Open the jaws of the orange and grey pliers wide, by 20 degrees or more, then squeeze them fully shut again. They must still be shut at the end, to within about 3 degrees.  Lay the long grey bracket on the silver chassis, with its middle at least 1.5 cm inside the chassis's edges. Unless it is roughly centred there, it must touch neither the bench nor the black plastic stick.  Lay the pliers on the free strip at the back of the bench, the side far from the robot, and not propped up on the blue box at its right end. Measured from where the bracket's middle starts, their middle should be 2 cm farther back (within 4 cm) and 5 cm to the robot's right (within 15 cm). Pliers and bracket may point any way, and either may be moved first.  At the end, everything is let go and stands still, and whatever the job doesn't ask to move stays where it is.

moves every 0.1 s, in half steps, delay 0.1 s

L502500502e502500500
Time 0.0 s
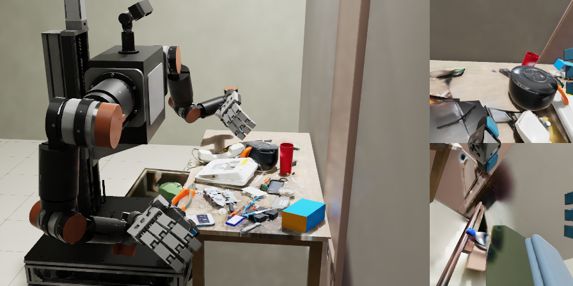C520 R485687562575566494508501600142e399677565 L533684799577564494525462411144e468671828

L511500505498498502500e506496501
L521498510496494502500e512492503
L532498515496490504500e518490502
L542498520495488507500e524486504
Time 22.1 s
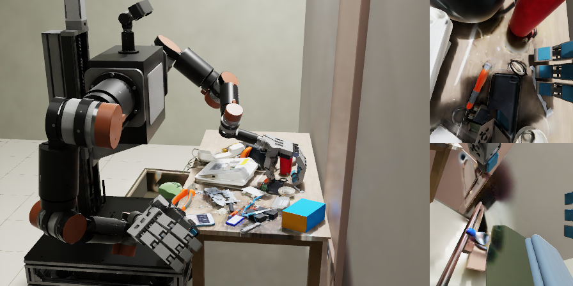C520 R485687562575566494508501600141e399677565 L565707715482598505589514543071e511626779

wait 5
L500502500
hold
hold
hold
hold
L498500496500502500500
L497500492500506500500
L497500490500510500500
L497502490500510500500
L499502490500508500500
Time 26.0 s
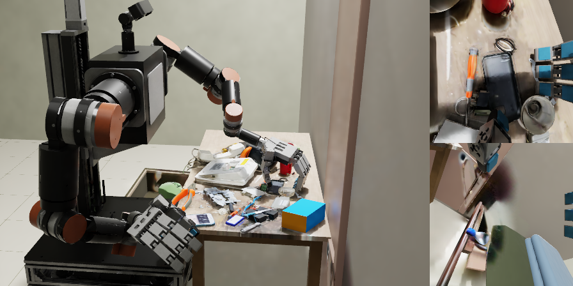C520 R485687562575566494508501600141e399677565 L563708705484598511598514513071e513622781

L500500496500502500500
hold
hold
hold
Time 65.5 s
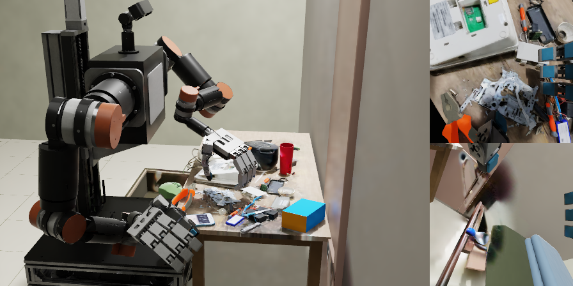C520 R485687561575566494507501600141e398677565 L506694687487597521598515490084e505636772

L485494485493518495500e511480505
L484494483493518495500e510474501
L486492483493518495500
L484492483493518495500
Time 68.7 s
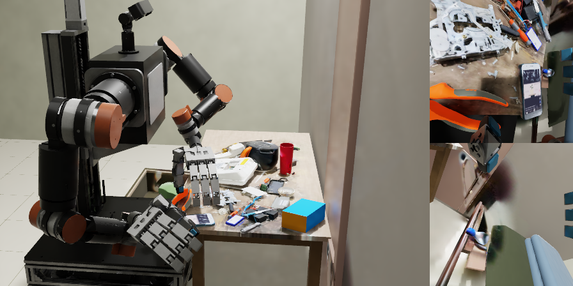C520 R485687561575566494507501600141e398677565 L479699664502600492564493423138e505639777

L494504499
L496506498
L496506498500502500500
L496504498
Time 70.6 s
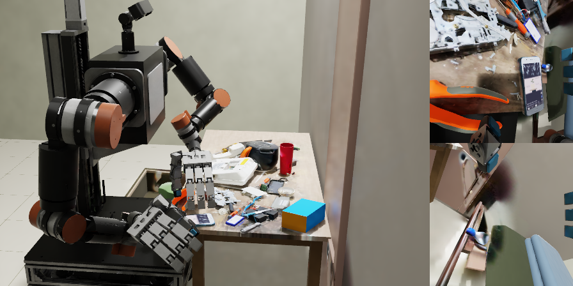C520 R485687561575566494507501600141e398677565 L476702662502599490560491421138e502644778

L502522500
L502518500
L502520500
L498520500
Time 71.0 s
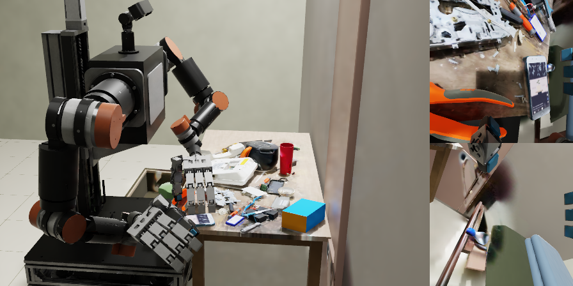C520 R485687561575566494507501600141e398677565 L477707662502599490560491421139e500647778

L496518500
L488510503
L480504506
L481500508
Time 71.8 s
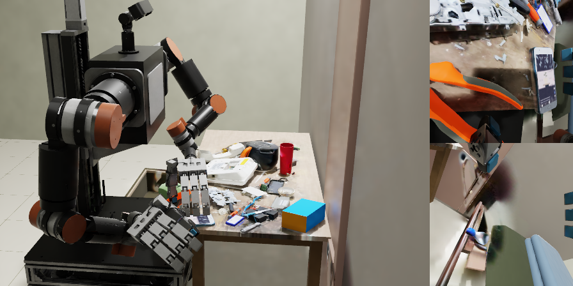C520 R485687561575566494507501600141e398677565 L472709664502599490560491421139e498650778

L521500492
L519500492
L518500494
L522498494
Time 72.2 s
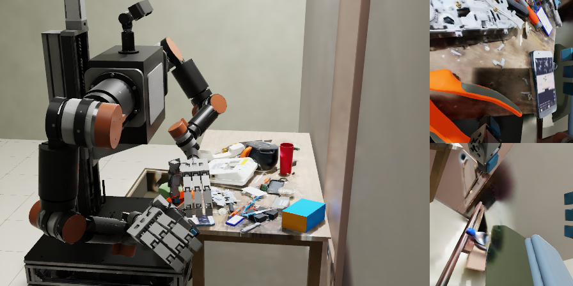C520 R485687561575566494507501600141e398677565 L475710663501599490560491421139e499650778

L524498494
L514500497
L512500497
L516500497
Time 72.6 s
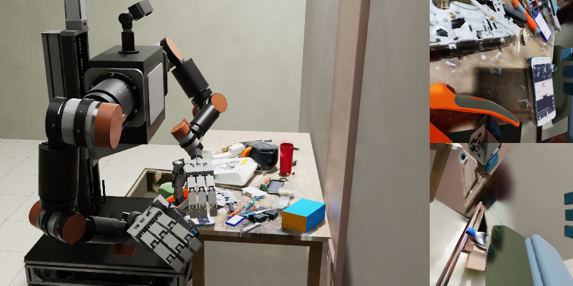C520 R485687561575566494507501600141e398677565 L478709662501599490560491421139e499649778

L518500498
L510500499
L510500499
L512500499
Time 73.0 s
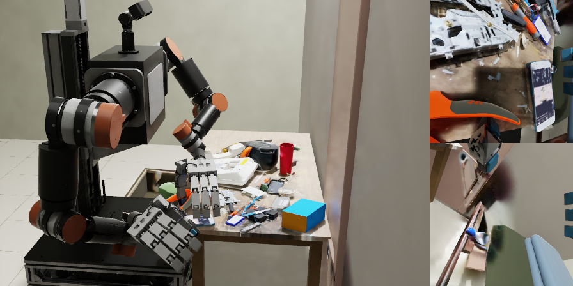C520 R485687561575566494507501600141e398677565 L481709661501599490560491421139e500648778

L512500501
L510500501
L510500499
L510500499
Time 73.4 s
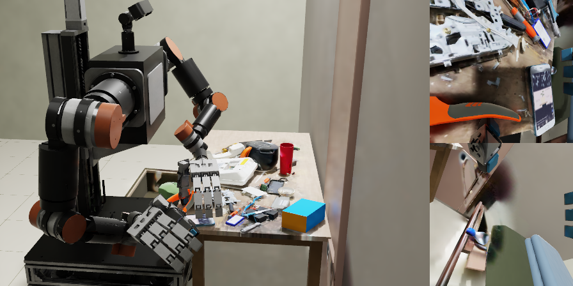C520 R485687561575566494507501600141e398677565 L483709661501599490560491421139e500648778

L510500501
L508500501e506488495
L508500501e505488493
L506500499
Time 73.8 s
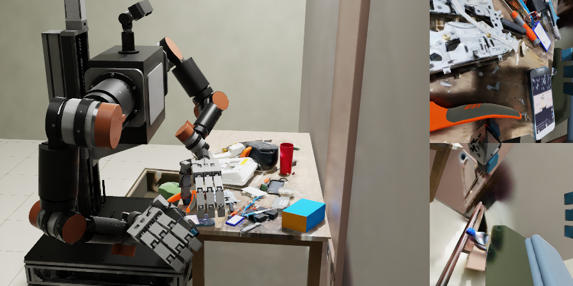C520 R485687561575566494507501600141e398677565 L485709661501599490560491421139e501647778

L504500500
L504500500
L506500501
L506500501
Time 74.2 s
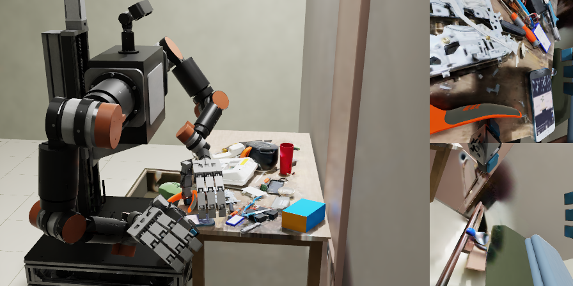C520 R485687561575566494507501600141e398677565 L485710661501599490560491421139e501646777

L506500501
L506500499
L506500499
L504500502
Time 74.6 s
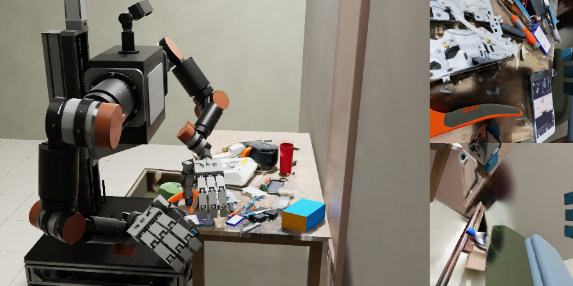C520 R485687561575566494507501600141e398677565 L487710662501599490560491421139e501646778

L504500502
L506500501
L506500499
hold
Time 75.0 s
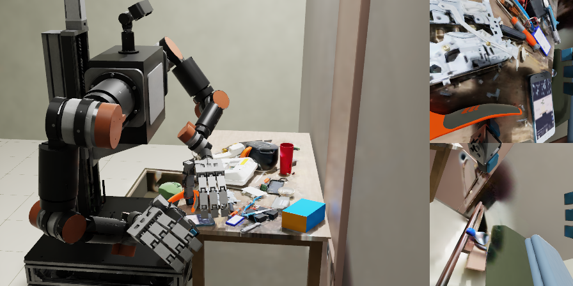C520 R485687561575566494507501600141e398677565 L488710662501599490560491421139e501646778

hold
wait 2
L496488500
L492476501
L496468498
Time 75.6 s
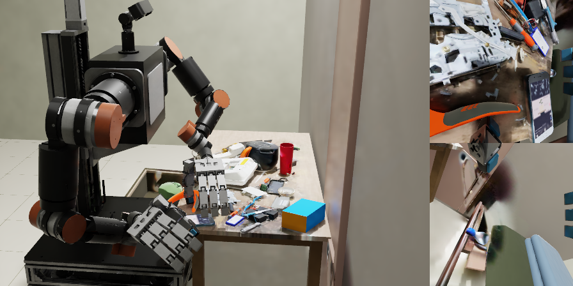C520 R485687561575566494507501600141e398677565 L487708662502599490560491421139e502644778

L501466494
L511478485
L518492480
L520498480
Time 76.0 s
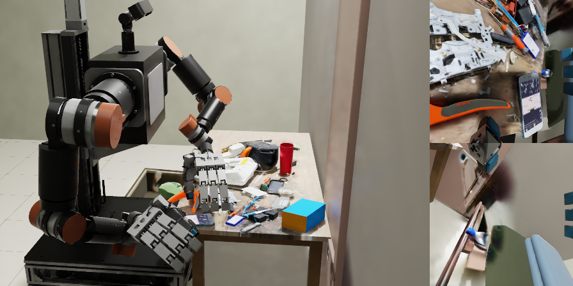C520 R485687561575566494507501600141e398677565 L488703660501599490560491421139e504641776

L520498480
L520498480e498488478
L517498484e498488480
L519504488
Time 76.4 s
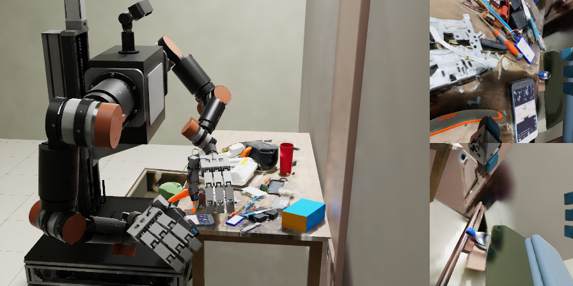C520 R485687561575566494507501600141e398677565 L493702656501599490560491421138e503640773

L523508492
L523510492
L514506495
L504514500
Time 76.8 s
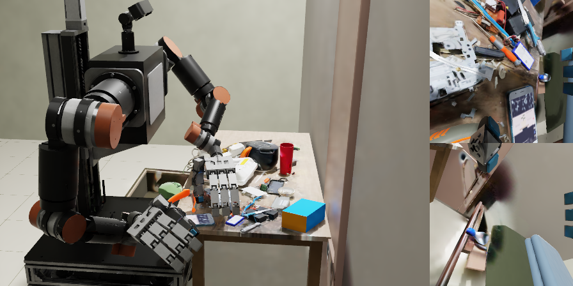C520 R485687561575566494507501600141e398677565 L497704654501599490560491421139e502640771

L500524500
L498520500e493504489
L496516498e495502488
L496516498
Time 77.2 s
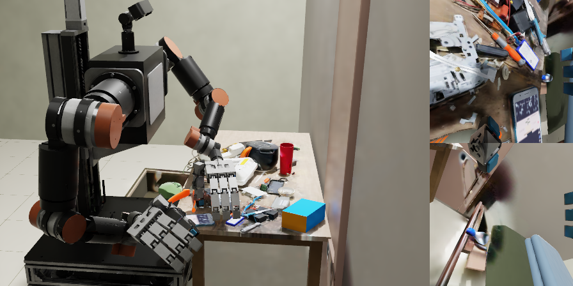C520 R485687561575566494507501600141e398677565 L497707654501599490560491421139e501642770

L486510495
L475502494
L477500494
L478500496
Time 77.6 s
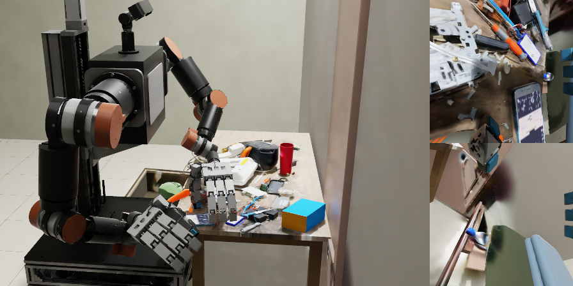C520 R485687561575566494507501600141e398677565 L494709653502599490560491421138e499643769

L474500496
L480500496
L478500498
L474500498
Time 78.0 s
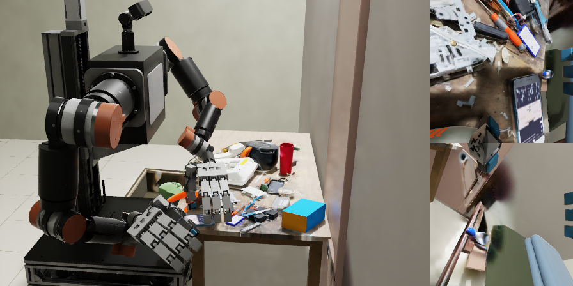C520 R485687561575566494507501600141e398677565 L489709652502599490560491421138e498644768

L478500498
L478500500
L474500500
L482500500
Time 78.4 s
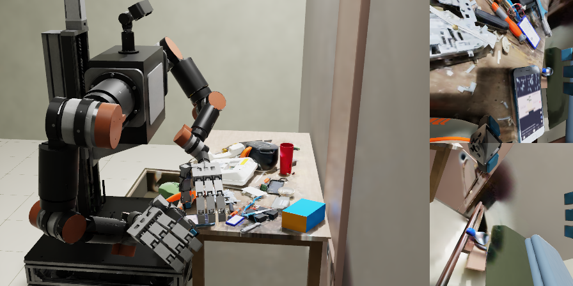C520 R485687561575566494507501600141e398677565 L485709652502599490560491421138e498644767

L484500501e497512508
L480502504e495514511
L492490503
L506478501
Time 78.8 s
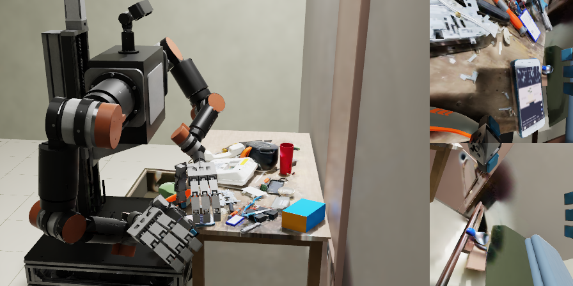C520 R485687561575566494507501600141e398677565 L481708652502599490560491421138e497646768

L508470503
L503464506
L497480514500498498460
L492498523500494496460
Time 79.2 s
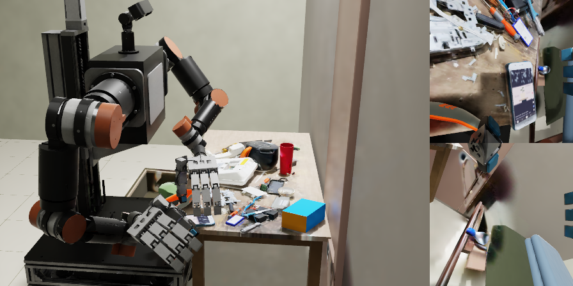C520 R485687561575566494507501600141e398677565 L482702653502599490560491421117e500642770

L488504527500492496482
L488504525500494496481
L492504517500496498493
L492502517500494498500e496518518
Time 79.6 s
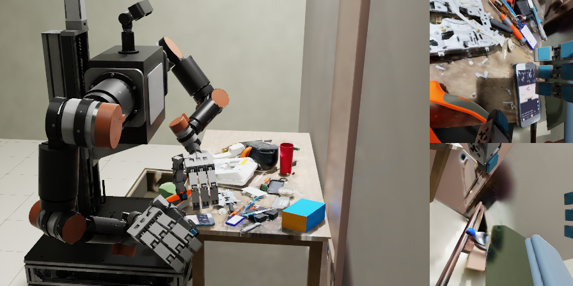C520 R485687561575566494507501600141e398677565 L480703658506599489564488424071e501643772

L490504523500492496500e494524523
L488504525500492498500
L486504525502494498500
L492504517
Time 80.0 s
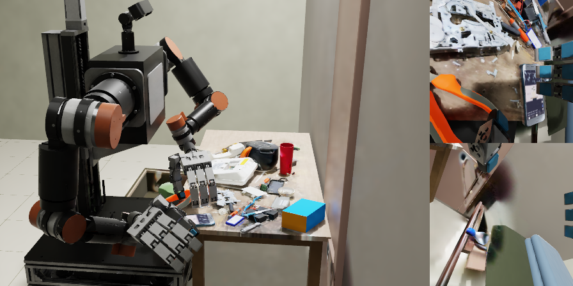C520 R485687561575566494507501600141e398677565 L478703663509599490567486427073e500647776

L492504517500494498500e492522517
L490502523500492496500e488528521
L486504525500492496500
L488504525500492496500
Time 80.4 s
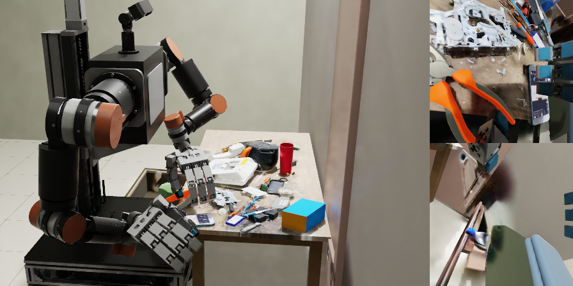C520 R485687561575566494507501600141e398677565 L476704667513599490570484431073e498650779

L490504517
L491504515500496498500
L492502519500494496500
L490502519500494498500
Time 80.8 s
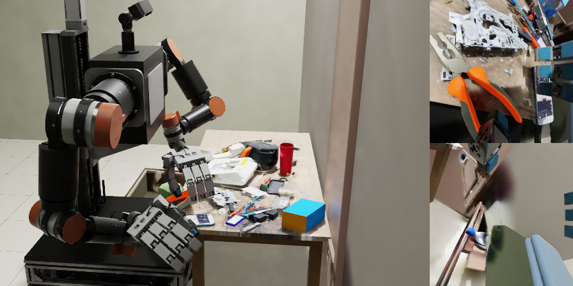C520 R485687561575566494507501600141e398677565 L474704671516598491573482434073e497653781

L492504517500496498500
L491504515500496498500
L493502515500496498500
L495502511
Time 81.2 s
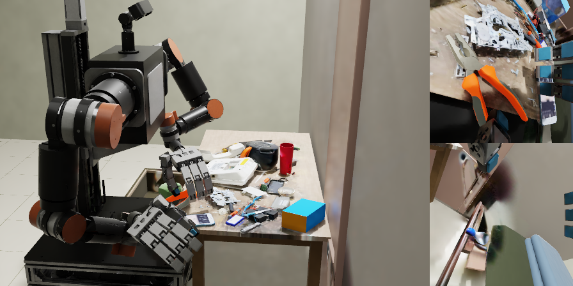C520 R485687561575566494507501600141e398677565 L473704675518598491575481437073e495656782

L495502509500496498500
L495502511
L493502511502498500500
L497502508502498498500
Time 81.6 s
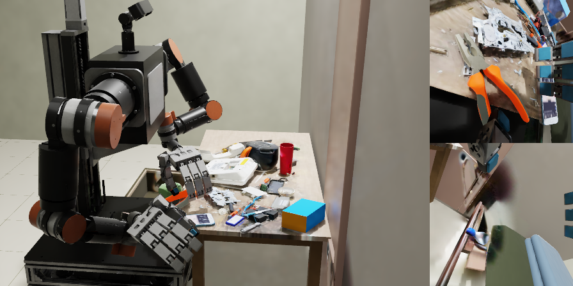C520 R485687561575566494507501600141e398677565 L472705677519598491576480439072e494657783

L497502506
L497502508500498500500
L497502508
L497502506500498498500
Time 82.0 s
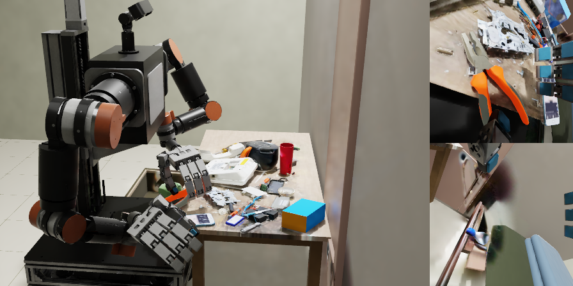C520 R485687561575566494507501600141e398677565 L471705678520598492577479440072e493658784

L496502504
L496502504
L499502506500498500500
L499502506
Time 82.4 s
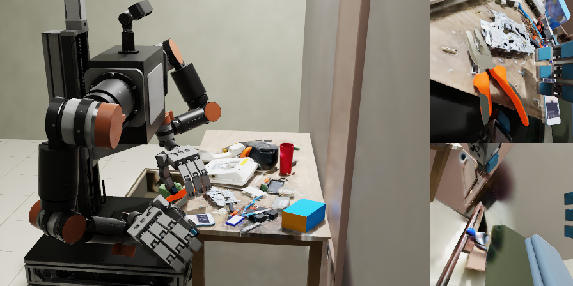C520 R485687561575566494507501600141e398677565 L471705679521597492577478441073e492659784

L496502504
L498502504500498498500
L498502504e499498492
L497502506e501494490
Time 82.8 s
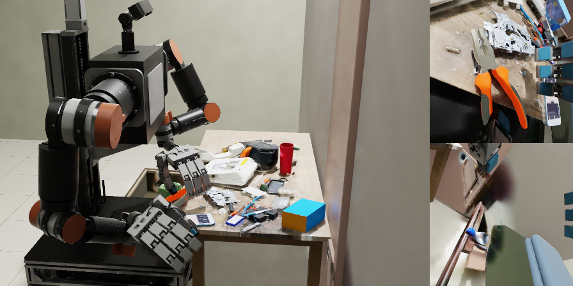C520 R485687561575566494507501600141e398677565 L470705680521597492578478442073e492660784

L498500504502498498500
L498502504
L498502504
hold
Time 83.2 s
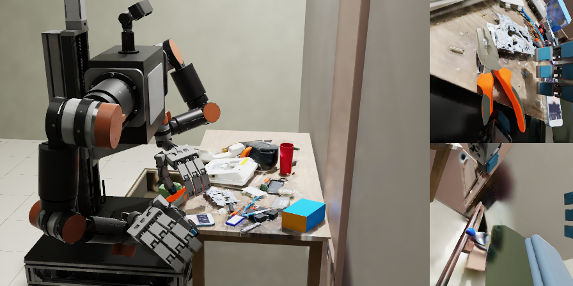C520 R485687561575566494507501600141e398677565 L470705681522597493579478442073e492659783

hold
hold
hold
hold
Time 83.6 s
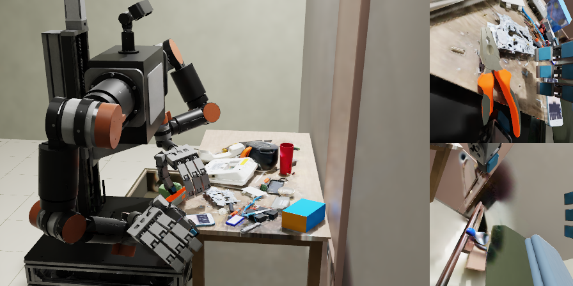C520 R485687561575566494507501600141e398677565 L470705681522597493579478442073e492659783

hold
L502498500
L504498500
L504498500
L506498499
L506498499
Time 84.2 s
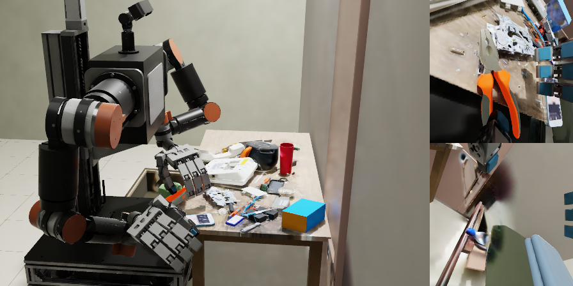C520 R485687561575566494507501600141e398677565 L470705681522597493579478442073e492659783

L506498499
hold
L504498500
L504498500
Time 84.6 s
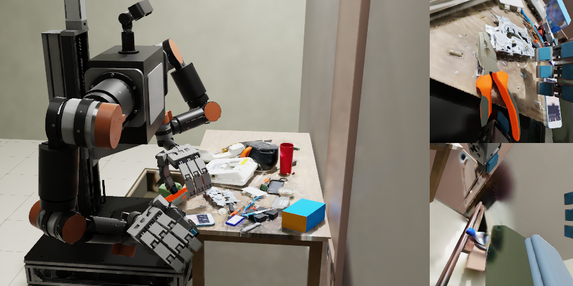C520 R485687561575566494507501600141e398677565 L471705681522597493579478442073e493658783

L504498502
L504500502
L504500500e505490491
L506498499e507490491
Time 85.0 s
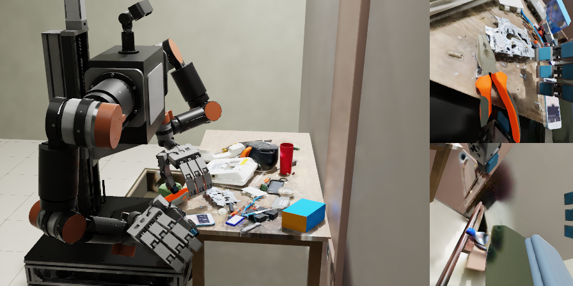C520 R485687561575566494507501600141e398677565 L472704681522597493579478442073e493658783

L506496499
hold
hold
hold
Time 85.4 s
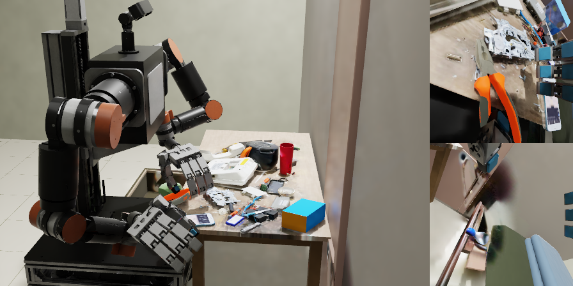C520 R485687561575566494507501600141e398677565 L473704681522597493579478442073e494656783

hold
hold
L502498500
L502494500
L502490500
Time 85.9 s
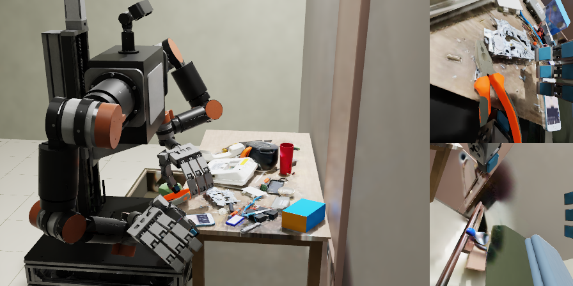C520 R485687561575566494507501600141e398677565 L473704681522597493579478442073e494656783

L500488500
L500486500
L500486498
L498492504500506500500
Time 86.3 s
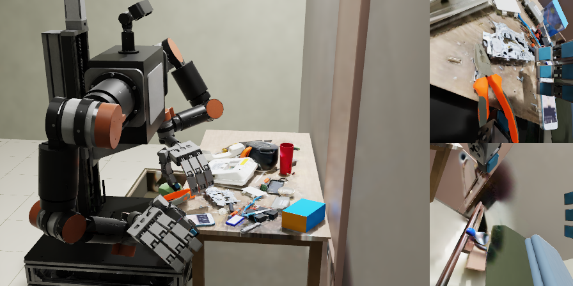C520 R485687561575566494507501600141e398677565 L473701681522597493579478442073e496655783

L495498513502514502500
L497500514502514502500e526466504
L499500512502510500500e524468500
L497500510502512500500
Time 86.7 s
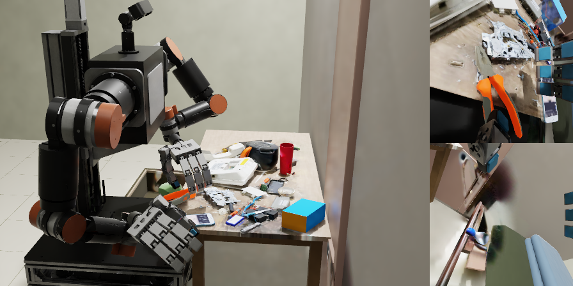C520 R485687561575566494507501600141e398677565 L472701683521598492574479436073e500650784

L497500510502512500500
L499500510502508500500
L497500508500508502500
L499500506500508500500e513472493
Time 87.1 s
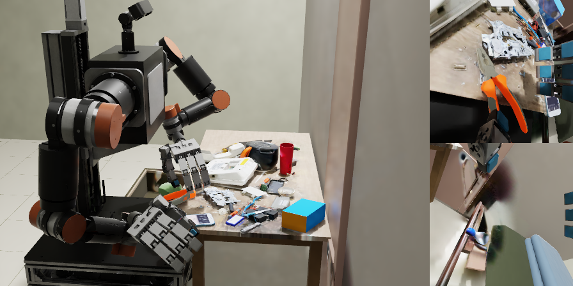C520 R485687561575566494507501600141e398677565 L471701685519598492569481430073e503646785

L499500506502506500500e513470487
L499498506502506500500
L499498506500506500500
L499500506500506500500
